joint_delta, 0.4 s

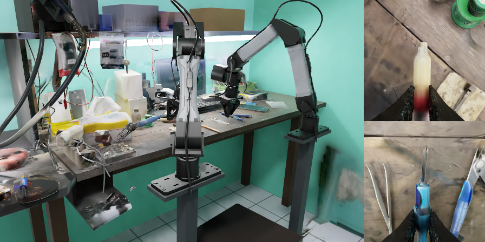R joints 17 107 68 -44 3 17, 341 -215 32, 13 -2 -99, -2 -100 2, 17. L joints -40 123 96 -59 -24 -80, 373 93 67, 31 27 -91, 65 -76 0, 18. Camera -567 785 416, 75 -60 -30, -62 -78 1

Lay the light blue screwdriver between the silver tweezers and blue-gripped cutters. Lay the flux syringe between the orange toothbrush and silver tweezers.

R493511476544489485484 L500500500501500500486
